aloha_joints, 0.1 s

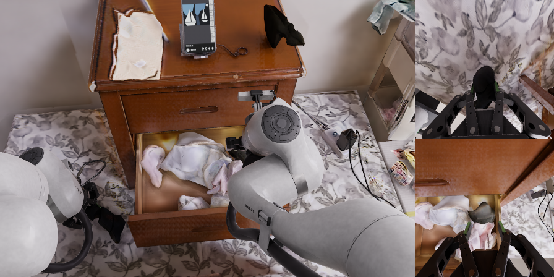R joints 1 -29 26 -150 3 152 22, 459 -109 312, 49 4 -87, 8 -100 0, 70. L joints 15 -2 -7 -159 -25 156 -36, 388 347 67, 5 -16 -99, 92 -37 11, 49. Camera -118 15 1123, 60 -1 -80, -2 -100 0
[0.254, -0.035, -0.126, -2.767, -0.433, 2.726, -0.626, 0.54, 0.015, -0.500, 0.458, -2.621, 0.051, 2.650, 0.391, 0.78]

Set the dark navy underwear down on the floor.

[0.246, 0.087, -0.135, -2.742, -0.521, 2.828, -0.521, 0.11, 0.019, -0.512, 0.455, -2.627, 0.053, 2.647, 0.390, 0.77]
